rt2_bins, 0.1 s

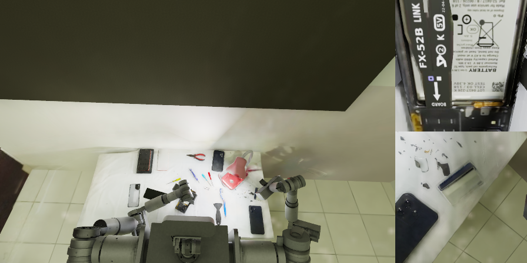R 379 -414 197, 32 3 -95, 62 -77 18, 80. L 350 48 14, 1 -1 -100, -45 -89 0, 73. Camera -80 -19 1435, 57 0 -82, 3 -100 2

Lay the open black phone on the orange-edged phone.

0 128 128 128 128 128 128 0 128 128 134 129 128 128 153
